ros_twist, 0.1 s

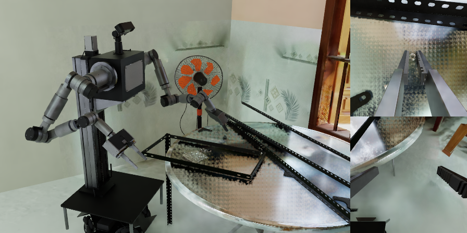R 307 -405 102, 78 -1 -63, 1 -100 3, 92. L 564 313 28, 40 41 -82, 71 -71 0, 11. Camera 947 -1675 845, -32 88 -34, 94 34 0

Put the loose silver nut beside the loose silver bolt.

right_twist: {linear: {x: 0.000, y: 0.000, z: 0.000}, angular: {x: 0.00, y: 0.00, z: 0.00}}
right_gripper: {position: 0.092}
left_twist: {linear: {x: -0.002, y: -0.006, z: -0.039}, angular: {x: 0.04, y: -0.01, z: 0.02}}
left_gripper: {position: 0.000}
